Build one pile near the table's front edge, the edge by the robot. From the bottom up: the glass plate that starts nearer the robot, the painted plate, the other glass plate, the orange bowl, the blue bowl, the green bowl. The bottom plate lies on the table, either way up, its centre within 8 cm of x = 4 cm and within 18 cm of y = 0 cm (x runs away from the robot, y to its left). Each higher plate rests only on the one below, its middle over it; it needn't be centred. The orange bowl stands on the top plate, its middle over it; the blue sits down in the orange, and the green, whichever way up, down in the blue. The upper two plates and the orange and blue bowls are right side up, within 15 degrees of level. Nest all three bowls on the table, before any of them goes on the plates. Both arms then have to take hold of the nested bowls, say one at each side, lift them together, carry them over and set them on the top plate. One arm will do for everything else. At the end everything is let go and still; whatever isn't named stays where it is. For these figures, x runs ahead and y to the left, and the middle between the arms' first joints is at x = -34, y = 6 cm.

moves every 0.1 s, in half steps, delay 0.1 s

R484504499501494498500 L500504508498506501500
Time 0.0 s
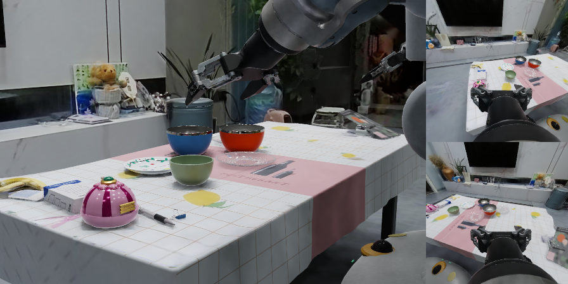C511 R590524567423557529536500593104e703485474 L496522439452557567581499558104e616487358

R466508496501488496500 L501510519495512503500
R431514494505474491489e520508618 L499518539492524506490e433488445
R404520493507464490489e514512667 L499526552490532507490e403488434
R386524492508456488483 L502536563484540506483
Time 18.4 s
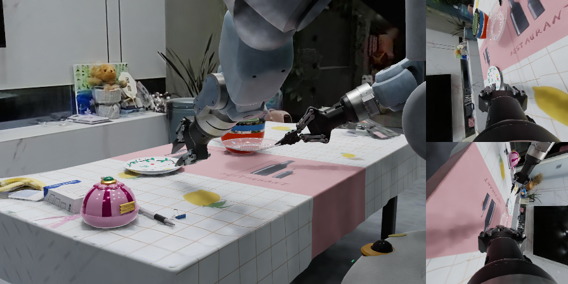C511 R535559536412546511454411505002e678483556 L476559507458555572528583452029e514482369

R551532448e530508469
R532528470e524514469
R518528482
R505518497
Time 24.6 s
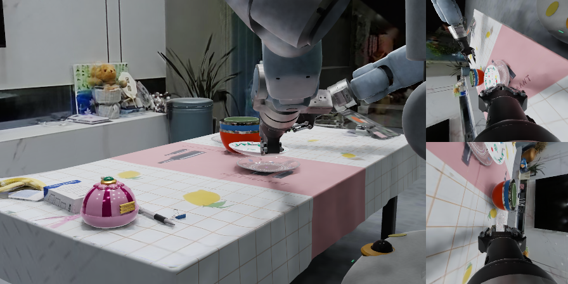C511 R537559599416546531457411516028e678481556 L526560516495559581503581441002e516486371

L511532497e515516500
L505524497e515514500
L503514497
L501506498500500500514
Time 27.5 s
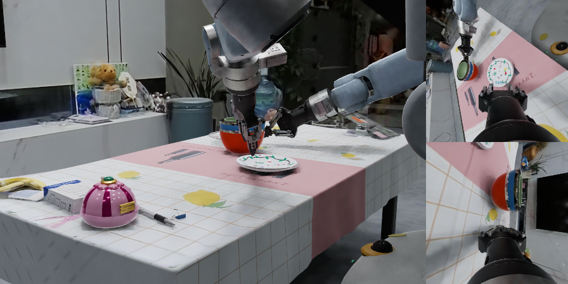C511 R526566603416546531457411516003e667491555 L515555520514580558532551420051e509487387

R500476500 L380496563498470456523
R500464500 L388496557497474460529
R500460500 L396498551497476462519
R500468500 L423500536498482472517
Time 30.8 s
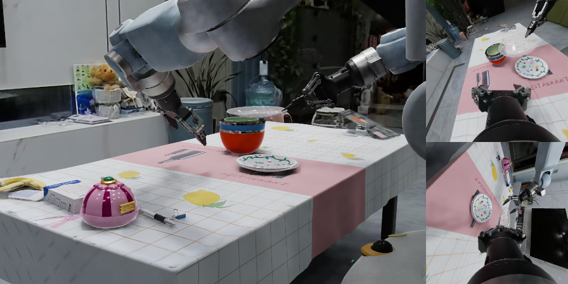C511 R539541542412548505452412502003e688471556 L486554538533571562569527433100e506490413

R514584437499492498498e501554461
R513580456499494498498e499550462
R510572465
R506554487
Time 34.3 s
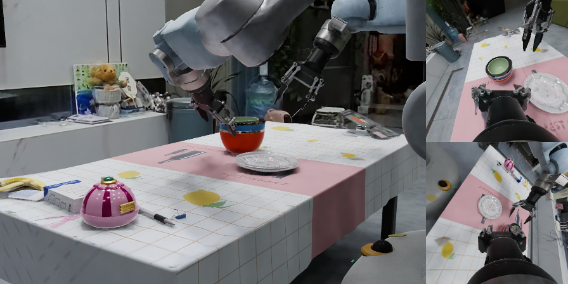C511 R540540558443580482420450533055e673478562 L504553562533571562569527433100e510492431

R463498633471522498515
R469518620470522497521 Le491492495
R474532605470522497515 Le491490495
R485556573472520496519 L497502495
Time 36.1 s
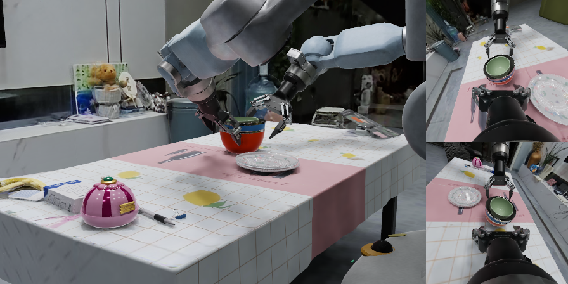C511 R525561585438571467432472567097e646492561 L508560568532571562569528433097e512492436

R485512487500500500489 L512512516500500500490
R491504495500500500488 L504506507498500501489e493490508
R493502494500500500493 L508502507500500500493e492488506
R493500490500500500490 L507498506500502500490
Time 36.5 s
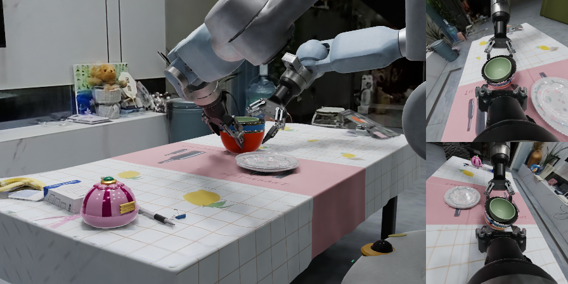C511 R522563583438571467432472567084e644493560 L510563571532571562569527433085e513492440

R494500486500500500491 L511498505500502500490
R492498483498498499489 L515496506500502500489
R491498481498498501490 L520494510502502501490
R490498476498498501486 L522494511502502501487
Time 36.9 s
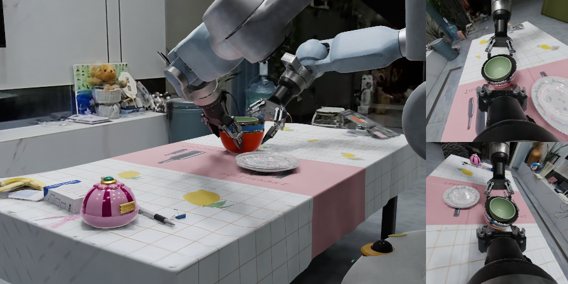C511 R522563583439572468432473568080e644494560 L509563571531572562569527433080e513491440

R489496474498498501487 L526494512502502499487
R489492474498496501487 L526490512502504499488e493492504
R489488474497496503490 L526486512e491488504
R488474476497496503490 L526468512502506499489
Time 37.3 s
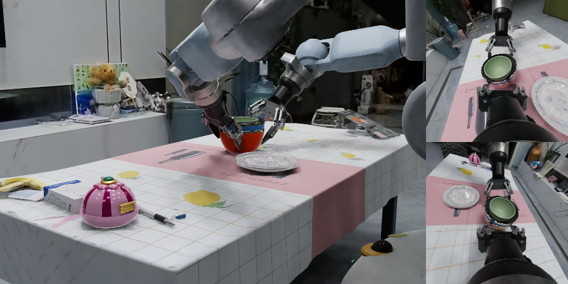C511 R522563583439573469433473569079e644494560 L509564571530573562570527434078e512491439

R488458476497496503490 L525452514505504497490
R485438479498496506490 L522432517505504497490
R483426480498496506490 L522420517505504497490
R483446480498496506490 L522440519507504498490
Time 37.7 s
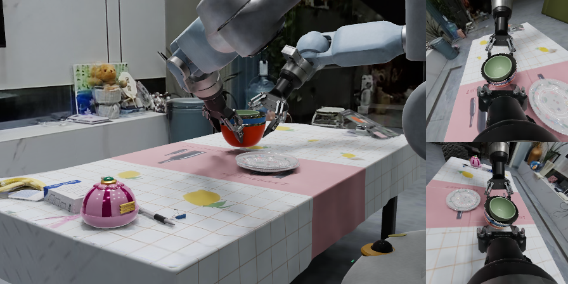C511 R523557583440573469432474569079e646492561 L510558570530574561570526434077e510489438

R483472480498496506490 L522466519507506498490
R486488477497496503490 L525480516505506497490
R486488477497496503490 L525480516505504497490
R488488478497496503490 L525480516505504497490
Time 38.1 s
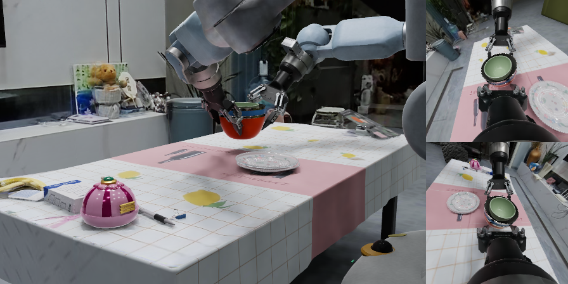C511 R522553583439573469432473569079e647491562 L509554570530573561570527434077e508488437

R488488478497496503490 L525482516505504497490
R486488477496496505490 L525482516505504497490
R486488477496496505490 L525482516505504497490
R487486467497496503490 L529480508505504497490
R488484457497496503490 L533478501505504497490
R493484440496494505490 L538478484505504497490
R496486428496494505490 L542478471505504497490
R502486409496496505490 L547478453505506497490
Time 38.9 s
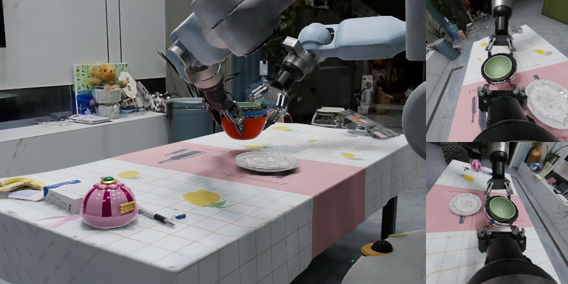C511 R523553578440573469432473569079e650492561 L510554565529574561570527434076e508489431

R504484399496496505490 L552478444505506497490
R506486393496494505490 L553478438506506495490
R508484392496494505490 L553478438507506496490
R508484392496494505490 L556478437507506496490
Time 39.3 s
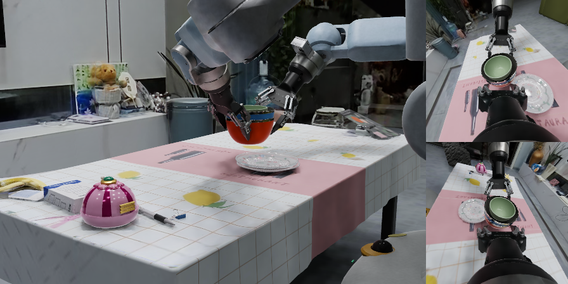C511 R527553563439573469433473569078e658493557 L514554550529574561570527434076e507491416

R509484390497494503490 L556478435506506495490
R508486392497494503490 L555480439506506495490
R509488396496494505490e528516469 L556482443506506495490
R507498410496494505490e522518469 L555490455506506495490
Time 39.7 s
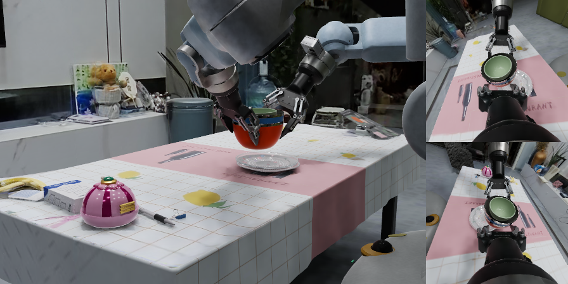C511 R530553547440574469432473569078e665494553 L517554534529574561570527434076e508490399

R502504421496496505490 L549496466506506495490
R496510441496496505490 L544502486506508495490
R493514452494496505490 L540506499506508495490
R492510464494496505490 L536504511507506496490e516520503
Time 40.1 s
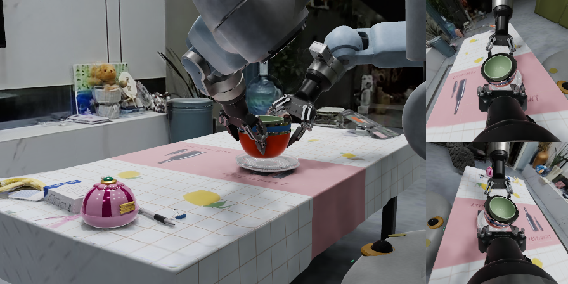C511 R533557539439573470432472568078e668496549 L519558525529574561570527434076e509490391

R493510467495496503490 L538504513506506495490e517520505
R490502470495496503490 L537496517506506495490
R488496471494496505490 L534490518506506495490
R488490471496496505490 L532484518506506495490
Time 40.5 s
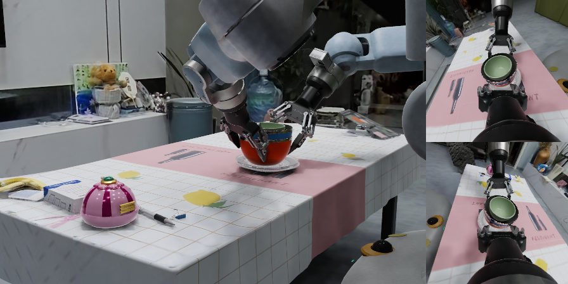C511 R533561538440574470432473568077e668497548 L520561525528574561570527434076e511492390

R489490472496496505490 L534484518506506495490
R489488472494496505490 L534484518506506495490
R489488472494496505490 L534484518506506495490
R490488470494496505490 L534484518506506495490
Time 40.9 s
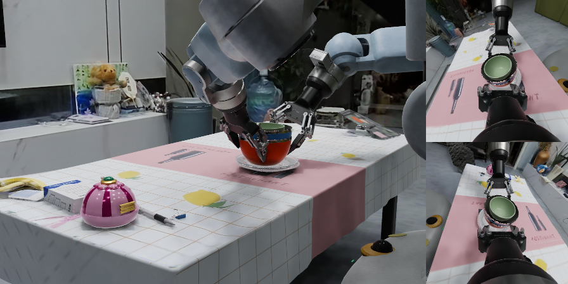C511 R533561538439574470432472568076e668497547 L520561525528574561570527434076e511492390

R490488470494496505490 L534484518506506495490
R489488472494496505490 L534484518506506495490
R489488472494496505490 L534484518506506495490
R492492479495496503525 L527488516506506495526
R494498486495496503525 L519492514506506495526
R499496496495496503518 L507494504506504495518
R510498515498500501505 L484498489502502499505
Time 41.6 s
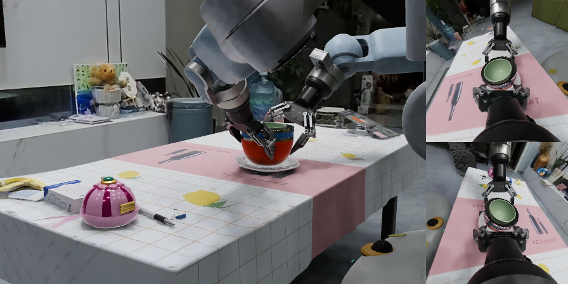C511 R532560535439572466431473567097e668497547 L523560526532572562569527433098e511492391

R525484528 L474484476
R538472528 L472470467
R547448526 L471444456
R553432524 L473426450
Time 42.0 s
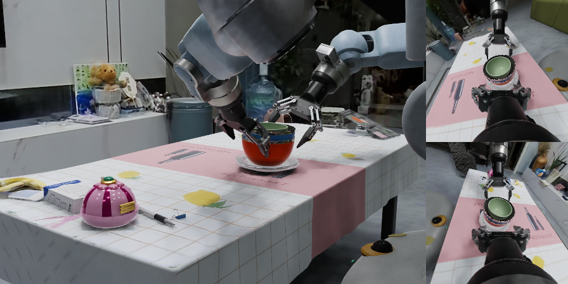C511 R538555540438571466432473568100e673493549 L519556520533571562569527433100e510489386

R555420524 L473414450
R556416521 L477410452
R544426513 L485420460e502472459
R534440506 L490430470e505480470
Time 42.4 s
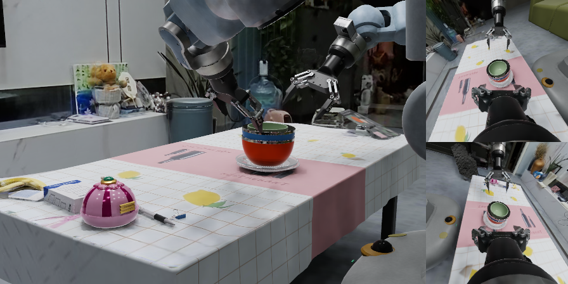C511 R548539545438571466432473568100e684481552 L514540509533571562569527433100e509480375

R519468499e515484498 L500462487
R506492500e504502495 L499488498
R502502499
hold
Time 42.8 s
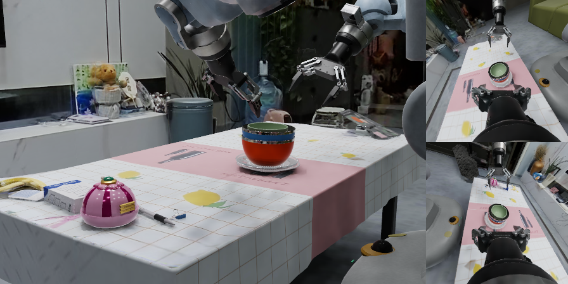C511 R552533545438571466432473568100e687477553 L513533507532571562569528433100e509478372

hold
hold
hold
hold
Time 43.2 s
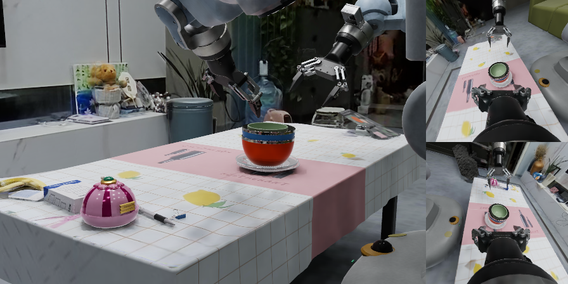C511 R552533546438571466432473568100e687477553 L513533507533571562569528433100e509478372

hold
hold
hold
hold
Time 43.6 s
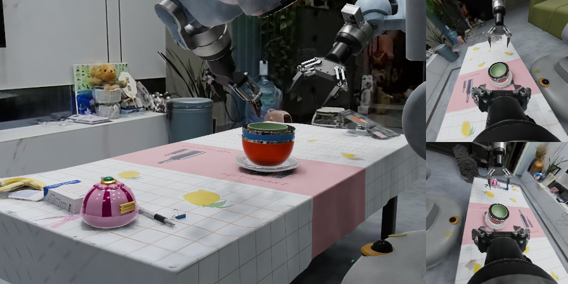C511 R552533545438571466432473568100e687477553 L513533507533571562569528433100e509478372

hold
hold
hold
hold
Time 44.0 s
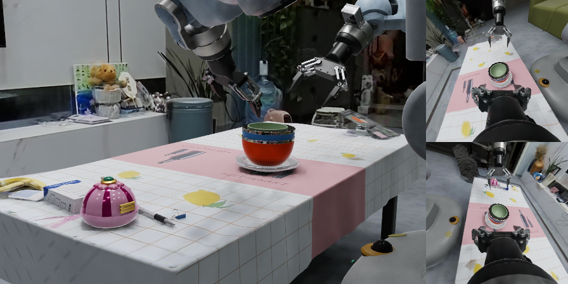C511 R552533545438571466432473568100e687477553 L513533507533571562569528433100e509478372

done
